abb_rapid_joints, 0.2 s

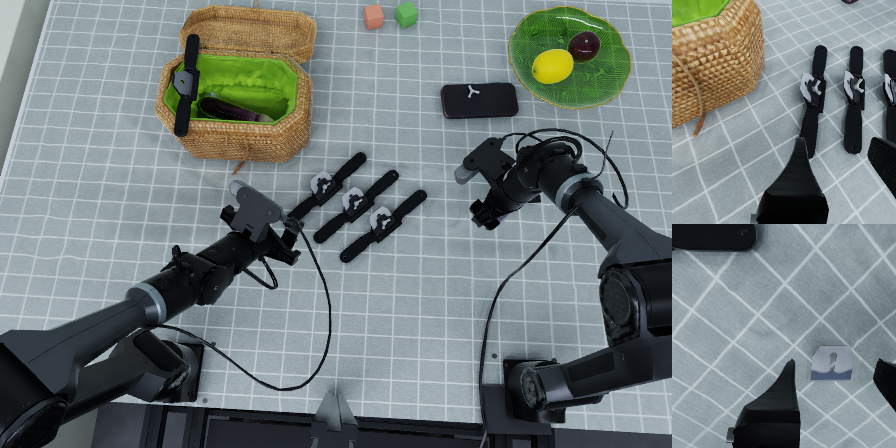R joints 9 101 -56 0 47 -35, 309 -243 42, 8 1 -100, 69 -72 5, 68. L joints -35 71 -19 -16 -7 11, 248 133 91, 62 -41 -67, -52 -85 4, 56. Camera -4 32 878, 30 1 -95, 5 -100 0
T_ROB_R: MoveAbsJ [8.7,101.1,-56.3,-0.1,47.1,-34.8], vmax, fine, tool0;
T_ROB_R: g_MoveTo 67.7;
T_ROB_L: MoveAbsJ [-34.8,71.0,-18.6,-16.2,-7.2,11.5], vmax, fine, tool0;
T_ROB_L: g_MoveTo 55.9;

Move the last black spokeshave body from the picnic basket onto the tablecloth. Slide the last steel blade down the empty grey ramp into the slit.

T_ROB_R: MoveAbsJ [6.8,101.7,-57.0,0.2,50.0,-37.4], vmax, fine, tool0;
T_ROB_R: g_MoveTo 69.2;
T_ROB_L: MoveAbsJ [-28.0,65.9,-20.7,-16.5,-4.2,11.5], vmax, fine, tool0;
T_ROB_L: g_MoveTo 56.4;
